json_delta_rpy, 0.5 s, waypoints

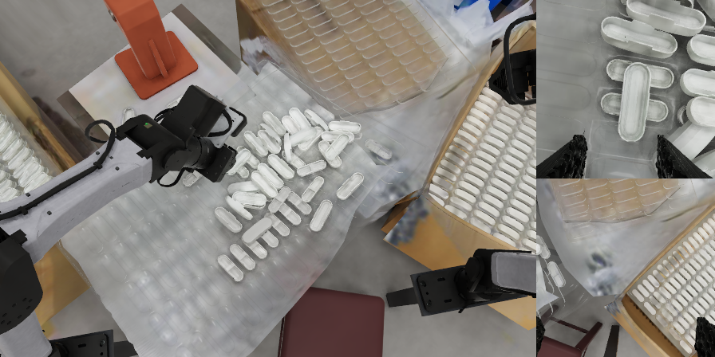R 275 -438 309, 45 2 -89, 3 -100 -1, 94. L 320 36 90, 23 -35 -91, -72 -69 8, 45. Camera -1 0 830, 33 -6 -94, -17 -99 0

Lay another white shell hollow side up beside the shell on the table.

{"right": {"position": {"x": -0.1, "y": 0.1, "z": 0.1}}, "left": {"position": {"x": -5.2, "y": -11.4, "z": 7.4}, "rotation": {"roll": -2.0, "pitch": -2.0, "yaw": -2.5}, "grip": 0.49}}
